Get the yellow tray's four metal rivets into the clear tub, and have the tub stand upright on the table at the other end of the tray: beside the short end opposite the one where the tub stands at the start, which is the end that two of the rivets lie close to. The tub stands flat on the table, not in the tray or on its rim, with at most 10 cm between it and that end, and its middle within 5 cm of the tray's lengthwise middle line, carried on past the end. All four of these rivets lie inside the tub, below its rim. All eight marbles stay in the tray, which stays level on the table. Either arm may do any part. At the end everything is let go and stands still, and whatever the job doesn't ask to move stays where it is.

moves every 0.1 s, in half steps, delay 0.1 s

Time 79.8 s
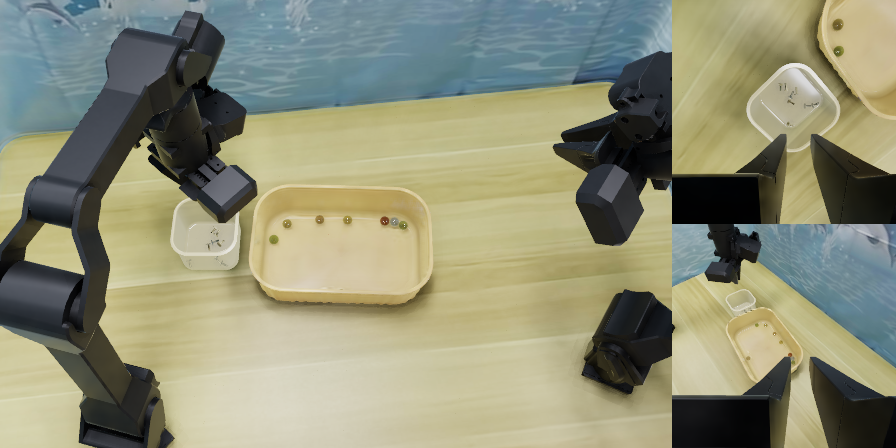C562 R547646344435561547557497582013 L450702366499600500572500430016

hold
hold
hold
hold
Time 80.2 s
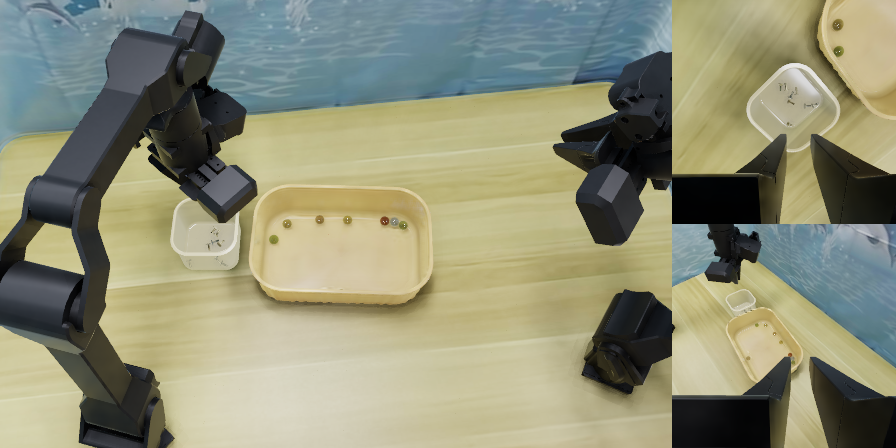C562 R547646344435561547557497582013 L450702366500600500572500430016

hold
hold
hold
hold
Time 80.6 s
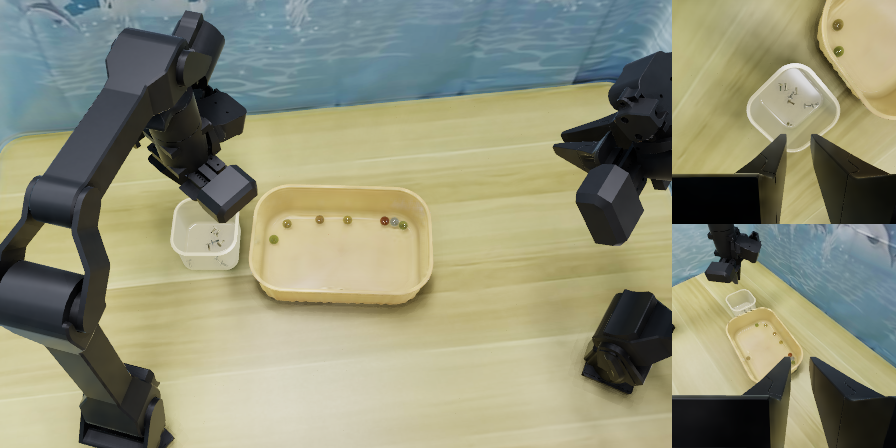C562 R547646344435561547557497582013 L450702366500600500572500430016

done
